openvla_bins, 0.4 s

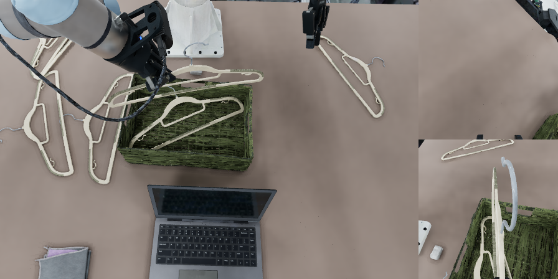R -93 -148 629, 44 16 89, 23 93 -28, 6. L 295 -275 765, 7 86 51, -62 44 -65, 37. Camera 824, 5 -42 -91

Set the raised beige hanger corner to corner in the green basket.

125 137 138 117 116 107 1 208 116 184 167 67 74 106
